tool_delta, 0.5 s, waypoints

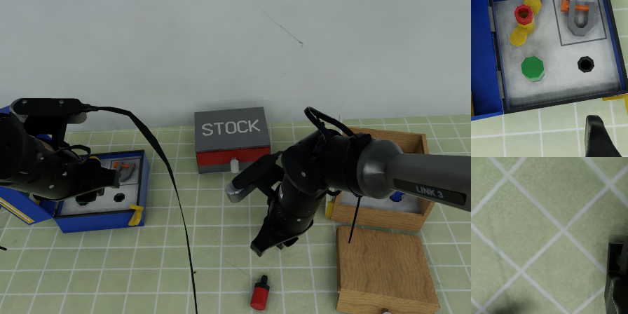R 53 558 330, -12 98 13, 72 0 70, 9. L -225 430 341, 4 88 47, 100 0 -8, 32. Camera 581, -3 74 67, 100 4 0

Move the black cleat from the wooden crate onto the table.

R500500497501500500515 L500500500500500500499
